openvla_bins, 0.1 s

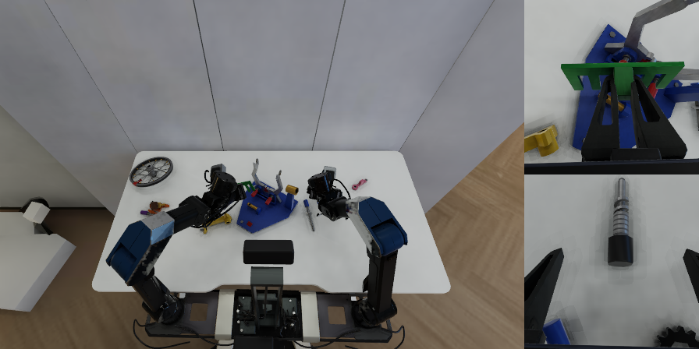R 239 53 1052, 17 -24 96, 98 16 -13, 96. L -84 48 939, 32 -23 92, 91 -21 -36, 13. Camera 951, -1 -57 -82

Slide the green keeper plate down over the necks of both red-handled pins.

128 128 128 128 128 128 255 134 127 131 135 129 139 0
